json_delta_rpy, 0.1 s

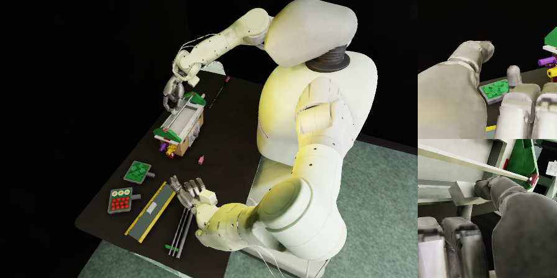R 554 29 180, -38 61 -70, -84 9 53, 12, tips -28 -87 195, -25 -103 195, -15 -76 100, 4 -80 92, 22 -87 79. L 395 364 191, 82 -37 44, 12 -64 -76, 30, tips -34 85 195, -33 122 194, -12 79 98, 5 80 91, 24 86 80. Camera 148 690 863, 22 -61 -76, -94 -34 0

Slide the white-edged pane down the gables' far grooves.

{"right": {"position": {"x": 0.8, "y": 0.2, "z": -0.9}, "grip": 0.00}, "left": {"grip": 0.33}}
